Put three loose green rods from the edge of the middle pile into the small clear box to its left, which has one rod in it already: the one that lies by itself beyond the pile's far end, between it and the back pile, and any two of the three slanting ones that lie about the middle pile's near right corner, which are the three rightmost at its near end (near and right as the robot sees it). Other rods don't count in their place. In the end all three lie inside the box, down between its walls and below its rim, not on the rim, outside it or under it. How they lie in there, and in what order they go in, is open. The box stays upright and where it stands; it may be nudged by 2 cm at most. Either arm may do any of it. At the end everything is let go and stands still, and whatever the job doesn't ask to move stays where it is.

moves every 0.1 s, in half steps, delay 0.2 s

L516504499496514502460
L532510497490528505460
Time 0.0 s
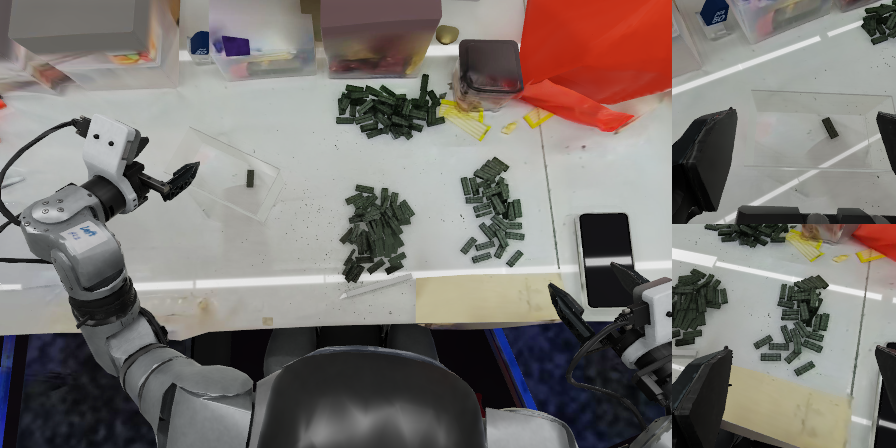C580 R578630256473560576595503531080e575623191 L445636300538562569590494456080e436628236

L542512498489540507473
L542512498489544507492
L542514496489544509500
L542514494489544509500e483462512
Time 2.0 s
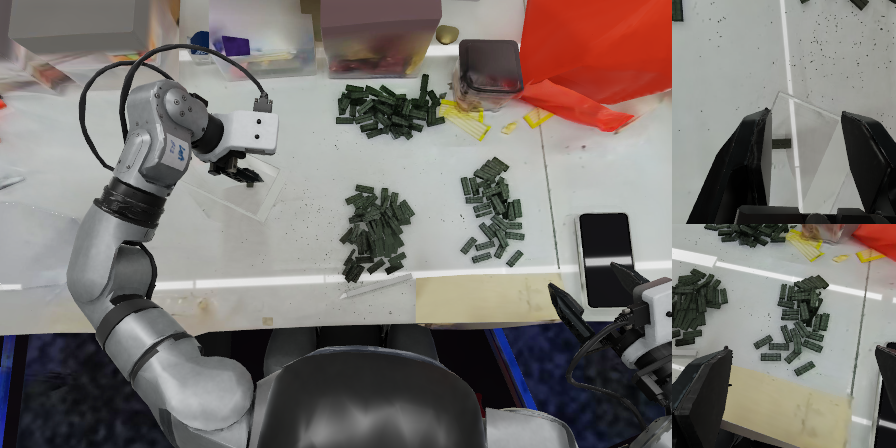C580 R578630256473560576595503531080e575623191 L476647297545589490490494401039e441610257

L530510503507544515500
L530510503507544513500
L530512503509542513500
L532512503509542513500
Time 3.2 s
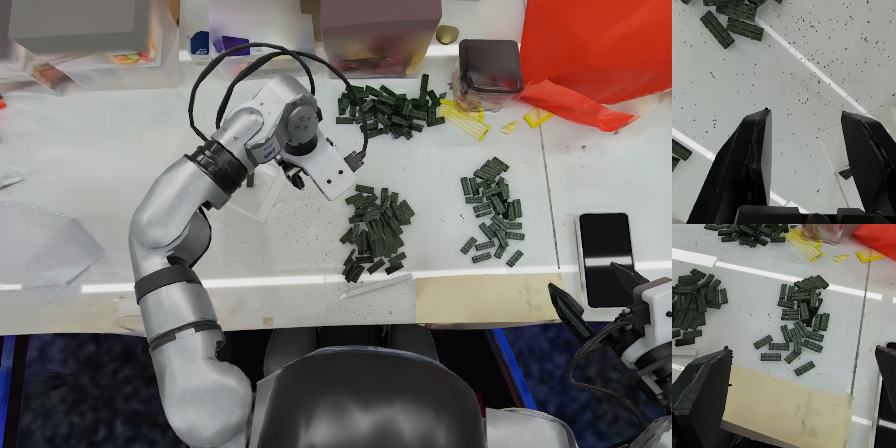C580 R578630256473560576595503531080e575623191 L494657296508598481420495440039e459607269

L533512507516542504500
L536514503514542503500
L535512509518544502500
L535510511518544500500
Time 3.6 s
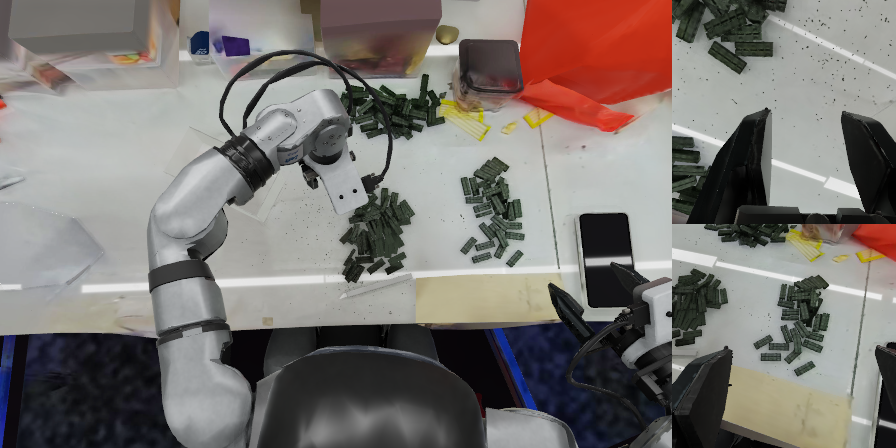C580 R578630256473560576595503531080e575623191 L499659296501599487408496461039e464606271

L533510511518542500500
L533510511518542500500
L533512511520544498500
L531512511518542498500
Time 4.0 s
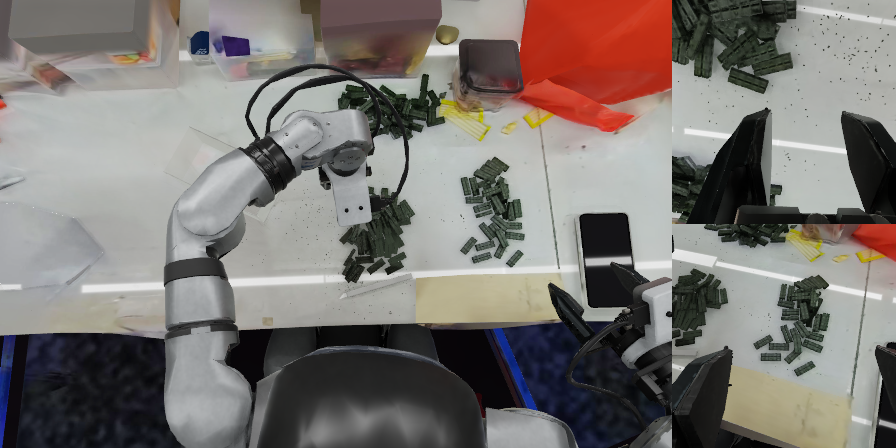C580 R578630256473560576595503531080e575623191 L505664296498600497401497489039e469607271

L523504510514528499500
L519504510510518499500
L519504510508512497500
L519504508508512497500
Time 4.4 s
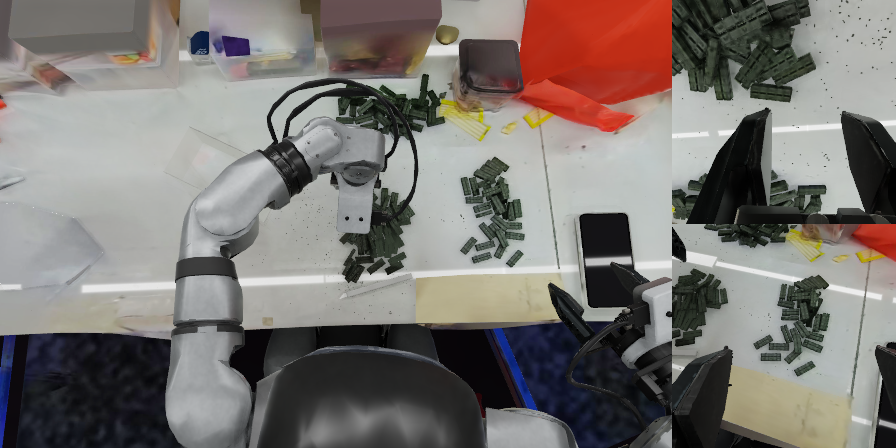C580 R578630256473560576595503531080e575623191 L509667296498600503400498508039e473607271

L517502508508510499500
L517504506506508499500
L519504506506508497500
L515504509506508497500
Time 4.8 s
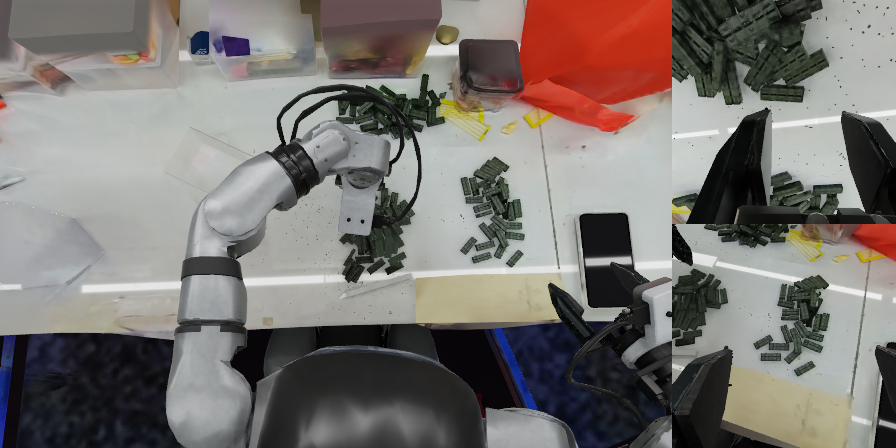C580 R578630256473560576595503531080e575623191 L511668296499600506401498514039e475608271

L511500507504506500500
L507496505
L505494506
L507492505
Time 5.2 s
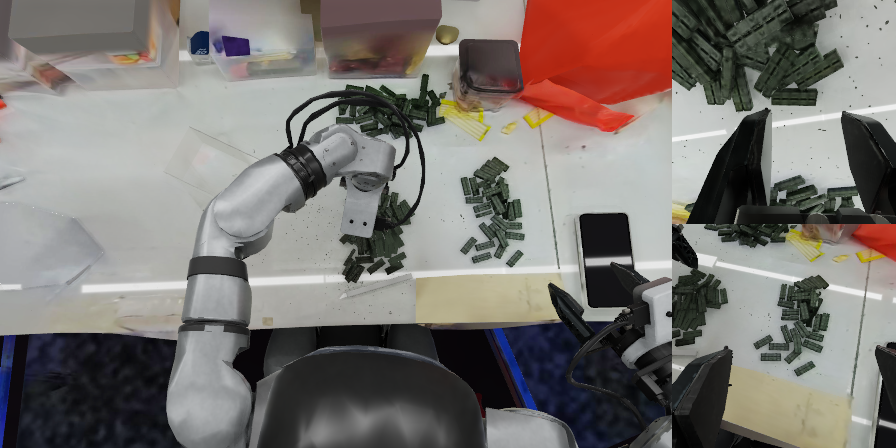C580 R578630256473560576595503531080e575623191 L513670296500600508402499518039e477608271

L507492505
L507492505
L505492506
L503494506
L502496504
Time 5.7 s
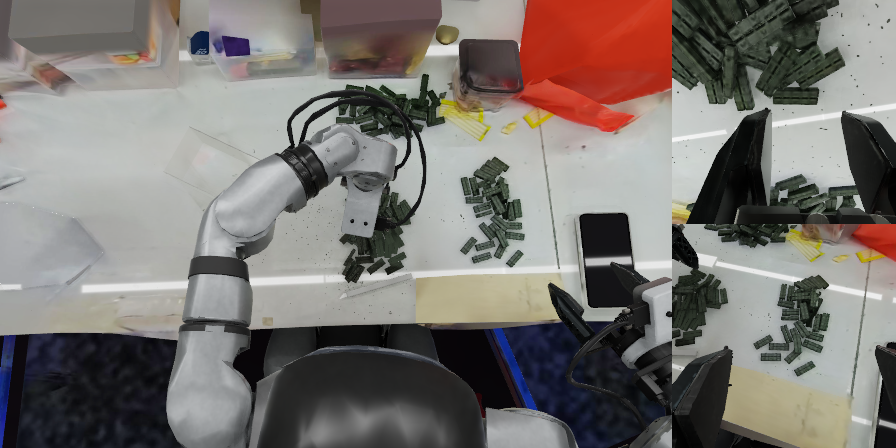C580 R578630256473560576595503531080e575623191 L513670297500600508402498519039e477608271

hold
hold
hold
hold
